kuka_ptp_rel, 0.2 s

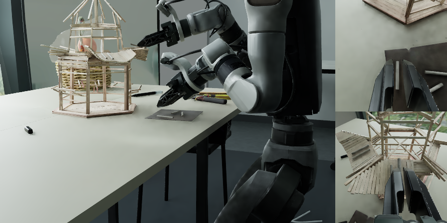R joints -37 -29 9 -33 68 64 -36, 357 -52 177, 87 38 -32, 41 -91 0, 3. L joints -6 7 -30 -40 -49 63 65, 262 36 39, 79 -7 -61, -9 -100 -1, 11. Camera -128 922 199, 38 -91 -18, -92 -39 0

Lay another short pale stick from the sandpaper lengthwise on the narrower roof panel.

R: PTP_REL {A1 0.65, A2 0.01, A3 1.99, A4 1.32, A5 -3.48, A6 -2.48, A7 2.86}
R: GRIP(0.0)
L: PTP_REL {A1 0.71, A2 1.14, A3 -1.63, A4 1.59, A5 2.49, A6 -2.97, A7 -2.02}
L: GRIP(16.7)
